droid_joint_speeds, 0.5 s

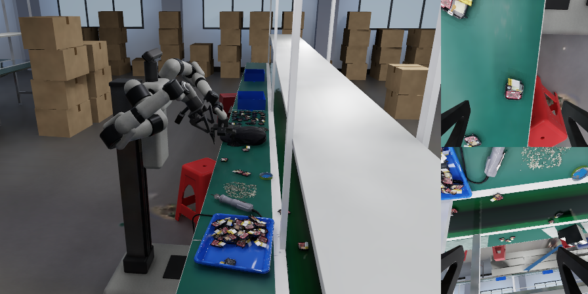R joints 49 81 110 -135 25 -63 -90, 292 -249 360, 55 9 -83, 5 99 14, 89. L joints -53 73 -75 -141 -7 59 -56, 299 190 135, 0 2 -100, -100 -3 0, 89. Camera 513 -1747 819, -11 93 -34, 99 12 0

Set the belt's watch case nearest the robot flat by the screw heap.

[-0.31, -0.22, -0.73, 0.15, -0.11, 0.68, 0.26, 0.01, 0.00, 0.00, 0.00, 0.01, 0.00, -0.01, 0.00, 0.01]
